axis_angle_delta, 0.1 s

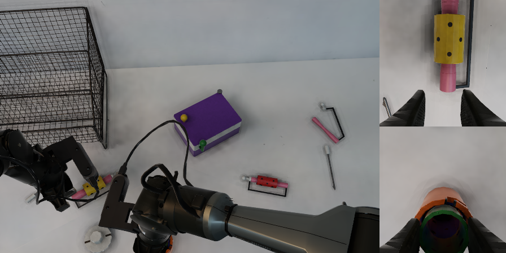R 168 55 93, 3 12 -99, 97 -26 0, 36. L 288 234 70, 9 -15 -98, -88 -48 0, 26. Camera 10 -6 783, 49 -3 -87, -6 -100 0

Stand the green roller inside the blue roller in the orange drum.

right position: 0.0 -0.1 -0.8; rotation: 0.93 -0.26 -0.24 1.7; gripper: 3.0
left position: 0.0 0.0 0.0; rotation: 0.22 -0.56 -0.80 0.1; gripper: 2.5
